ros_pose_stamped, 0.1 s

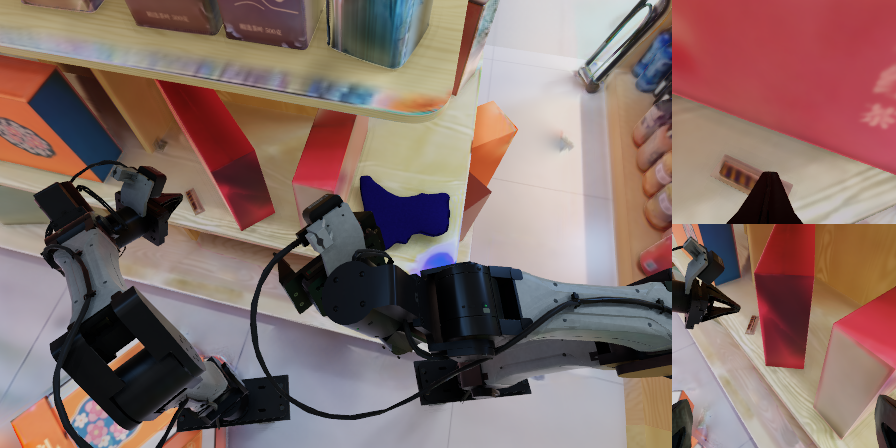R 150 48 618, 77 52 -36, 57 -82 1, 91. L 348 301 442, 71 -53 -47, -61 -79 -2, 0. Camera -89 25 1103, 47 -3 -88, -10 -100 -2
right_pose: {position: {x: 0.1496, y: 0.0476, z: 0.6178}, orientation: {x: -0.787, y: -0.248, z: -0.541, w: 0.162}}
right_gripper: {position: 0.0906}
left_pose: {position: {x: 0.3477, y: 0.3009, z: 0.4422}, orientation: {x: 0.809, y: -0.281, z: 0.492, w: 0.158}}
left_gripper: {position: 0.0000}

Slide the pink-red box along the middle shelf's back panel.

right_pose: {position: {x: 0.1496, y: 0.0477, z: 0.6180}, orientation: {x: -0.787, y: -0.248, z: -0.541, w: 0.162}}
right_gripper: {position: 0.0909}
left_pose: {position: {x: 0.3451, y: 0.2781, z: 0.4242}, orientation: {x: 0.791, y: -0.308, z: 0.489, w: 0.200}}
